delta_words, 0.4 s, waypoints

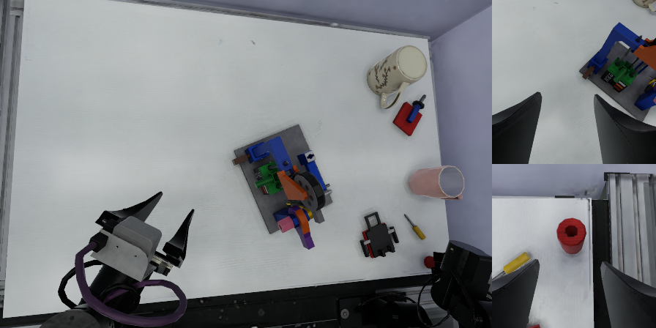R 655 599 -178, 86 52 3, 2 2 -100, 62. L -6 453 -11, 48 21 86, 88 -19 -44, 53. Camera 700, 23 97 12, 97 -23 0

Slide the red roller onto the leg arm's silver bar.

R right 34 down 21 near 1 tipnear 1 cw 1 tipright 1 open 1 L right 0 tipaway 0 open 1
